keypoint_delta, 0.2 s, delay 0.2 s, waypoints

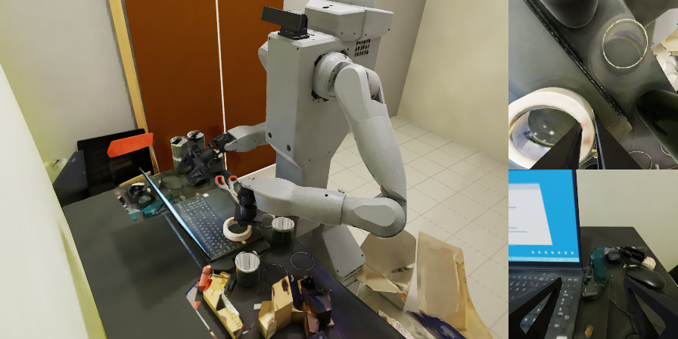R -293 825 1182, -76 36 -55, -58 1 81, 89. L -17 915 945, 2 98 18, 100 0 -9, 17. Camera 970, 0 56 83, 100 0 0

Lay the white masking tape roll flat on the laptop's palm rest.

L499514500521499499478499504
